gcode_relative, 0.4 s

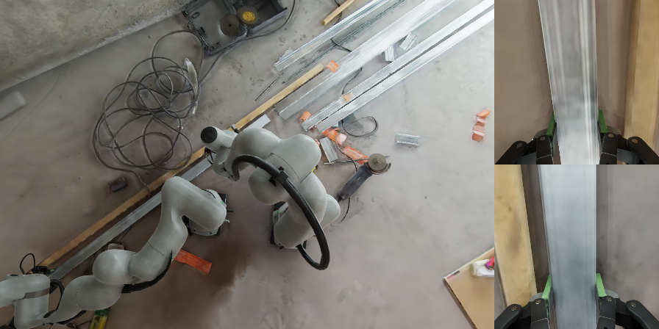R 285 170 13, 6 -8 -99, -69 -72 2, 48. L -447 868 18, -7 7 -100, 71 71 1, 48. Camera 21 14 1303, 16 2 -99, 15 -99 0

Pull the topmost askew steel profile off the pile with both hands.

T1 G91 G1 X0.3 Y0.5 Z0.2 A-0.2 B-0.1 C-0.1 S29.4
T2 G91 G1 X-0.8 Y-0.5 Z0.7 A0.0 B0.0 C0.0 S29.1
